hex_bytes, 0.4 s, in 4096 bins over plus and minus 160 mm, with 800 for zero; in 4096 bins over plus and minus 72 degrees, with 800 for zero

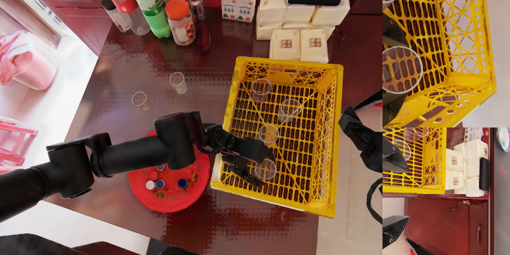R 307 481 160, 18 62 76, 97 0 -24, 70. L 111 661 53, 65 68 -34, -46 0 -89, 70. Camera 722, -18 94 30, 98 19 0

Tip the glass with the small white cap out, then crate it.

8008008008008008005289387EE60D8007FE80051B
